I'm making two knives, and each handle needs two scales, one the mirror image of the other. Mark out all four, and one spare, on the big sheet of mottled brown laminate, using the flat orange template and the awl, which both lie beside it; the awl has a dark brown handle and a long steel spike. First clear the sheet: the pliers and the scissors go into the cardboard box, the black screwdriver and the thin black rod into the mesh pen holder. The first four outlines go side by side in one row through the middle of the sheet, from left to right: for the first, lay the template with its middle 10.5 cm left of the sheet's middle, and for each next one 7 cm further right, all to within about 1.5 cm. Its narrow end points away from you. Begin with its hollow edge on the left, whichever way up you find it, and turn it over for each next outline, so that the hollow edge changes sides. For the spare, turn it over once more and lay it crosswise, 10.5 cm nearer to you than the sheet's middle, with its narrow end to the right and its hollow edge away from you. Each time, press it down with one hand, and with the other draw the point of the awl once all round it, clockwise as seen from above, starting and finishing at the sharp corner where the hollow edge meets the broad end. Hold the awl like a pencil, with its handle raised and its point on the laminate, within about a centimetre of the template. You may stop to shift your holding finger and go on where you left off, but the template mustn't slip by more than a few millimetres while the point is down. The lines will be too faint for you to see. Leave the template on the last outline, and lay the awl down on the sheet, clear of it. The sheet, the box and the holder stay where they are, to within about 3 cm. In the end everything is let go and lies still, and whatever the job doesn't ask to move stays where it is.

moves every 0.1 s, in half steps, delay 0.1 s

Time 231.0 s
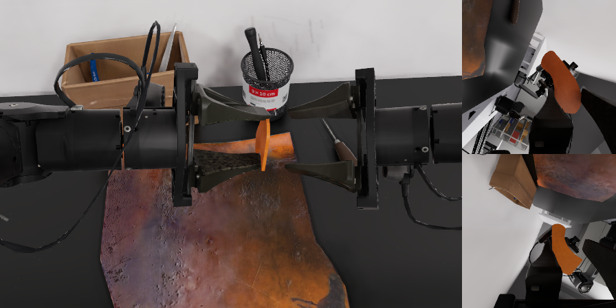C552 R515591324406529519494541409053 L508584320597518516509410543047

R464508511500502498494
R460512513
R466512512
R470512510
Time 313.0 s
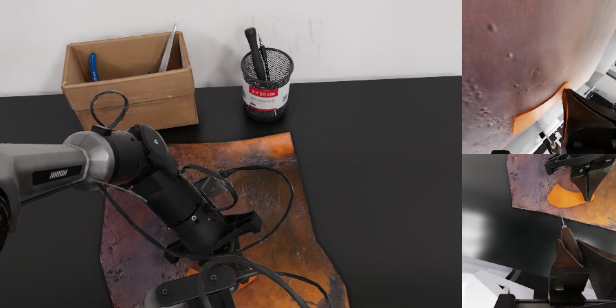C552 R494629279488594533596502529022 L503642306557576468580441503000

R481508489499506496490 L473566494500498516500
R485508492499504496490 L473566494500498516500
R485508494499506496490 L473566494500498516500
R483508494498506498490 L473566494500498516500
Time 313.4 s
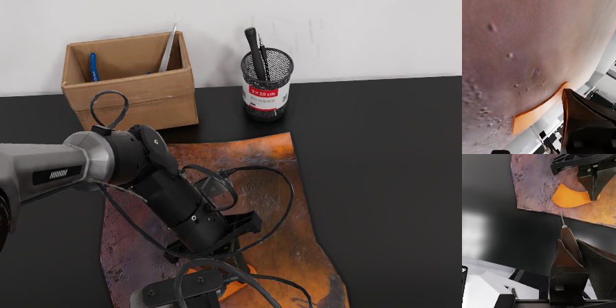C552 R491629278488594533596502527022 L503642306557576468580441503000

R487508494 L473566494500498516500
R485510494500506498490 L474566497500498516500
R482510496501506496490 L474566497500498516500
R482508502501508496490 L473566494500498516500
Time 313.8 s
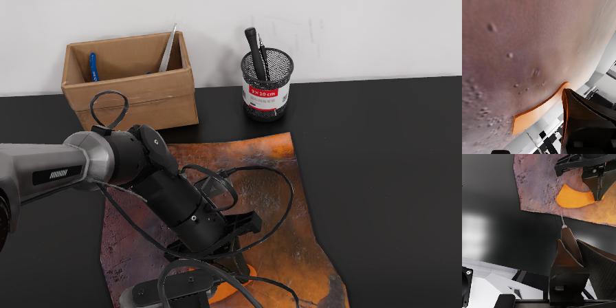C552 R488629278488594533597503525022 L503642306557576468580441503000

R483508508501508496490 L473566494500498516500
R491510507501506496490 L473566494500498516500
R491508509500506498490 L472566496500498516500
R491508511500508498490 L472566496500498516500
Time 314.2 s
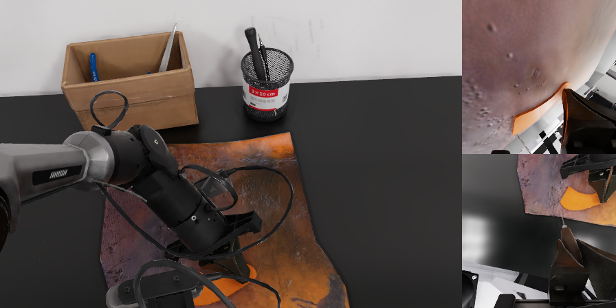C552 R485629279489593534597503523022 L503642306557576468580441503000

R491508511500508498490 L473566494500498516500
R492510513503508496490 L473566494500498516500
R492508515503506496490 L473566494500498516500
R496508518503506496490 L473566494500498516500
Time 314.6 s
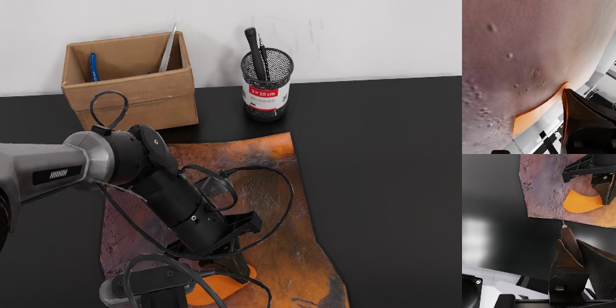C552 R483629280489593535598504521022 L503642306557576468580441503000

R497508522504506497490 L473566494500498516500
R497508522504506499490 L472566496500498516500
R497508522 L474566497500498516500
R501510522502506498490 L474566495500498516500
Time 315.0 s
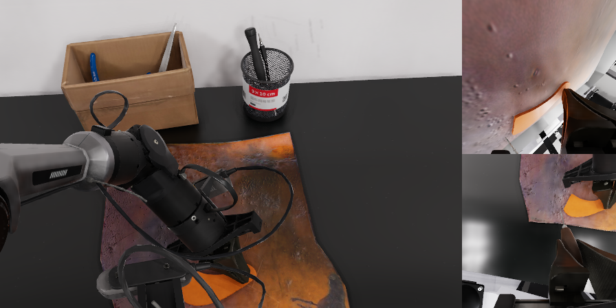C552 R482629283489593536598504519022 L503642306557576468580440502000

R505512523502506498490 L473566494500498518500
R507512523502506498490 L473566494500496518500
R507510523502506498490 L473566494500496516500
R503508523502506500490 L473566494500498516500
